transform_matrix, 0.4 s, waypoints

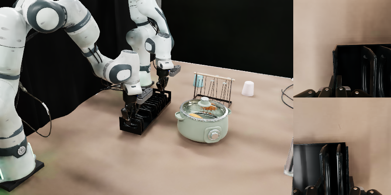R 254 -55 81, -1 0 -100, 0 -100 0, 41. L 251 323 85, 0 0 -100, 0 -100 0, 4. Camera 873 -1074 761, -42 80 -42, 89 46 0
right matrix: 1.000 -0.004 -0.006 0.254 -0.004 -1.000 -0.001 -0.055 -0.006 0.001 -1.000 0.081; gripper: 0.041
left matrix: 1.000 0.000 0.003 0.251 0.000 -1.000 -0.004 0.323 0.003 0.004 -1.000 0.085; gripper: 0.004

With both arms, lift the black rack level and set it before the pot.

right matrix: 1.000 -0.004 -0.007 0.254 -0.004 -1.000 -0.002 -0.055 -0.007 0.002 -1.000 0.065; gripper: 0.001
left matrix: 1.000 0.002 0.008 0.252 0.002 -1.000 -0.002 0.324 0.008 0.002 -1.000 0.069; gripper: 0.000
